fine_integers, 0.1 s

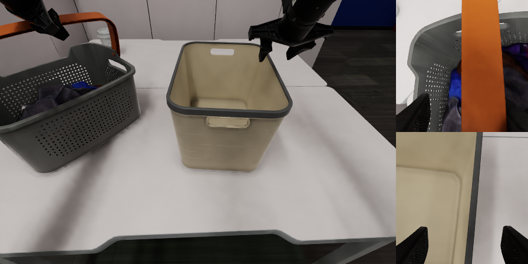R 444 -218 245, 55 -2 -84, -1 -100 1, 59. L 486 293 293, 64 -7 -76, -57 -70 -42, 51. Camera -7 -17 424, 72 -3 -69, -3 -100 1
44392,-21811,24541,29979,-145,8937,5915,48580,29311,29316,-25447,10981,-9672,5103

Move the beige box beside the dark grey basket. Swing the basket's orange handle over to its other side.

44402,-21811,24552,29979,-144,8931,5954,48500,29192,29491,-25399,11104,-9711,5053
